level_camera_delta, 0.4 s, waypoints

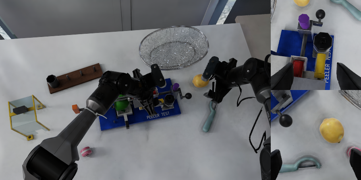R 279 745 357, -23 93 28, 46 -15 88, 92. L 66 729 306, 53 83 19, 32 2 -95, 60. Camera 893, 0 91 41, 100 0 0

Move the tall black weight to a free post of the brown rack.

R498500497500500500500 L524512498498509499501
